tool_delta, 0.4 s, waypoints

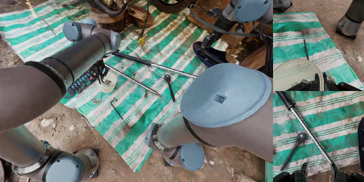R 419 441 487, 0 100 0, 84 0 54, 48. L -181 611 340, 10 77 -63, -89 -21 -40, 9. Camera 766, 6 91 42, 100 -7 0

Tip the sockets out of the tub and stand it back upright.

R500500500500500500501 L564479494474476473491
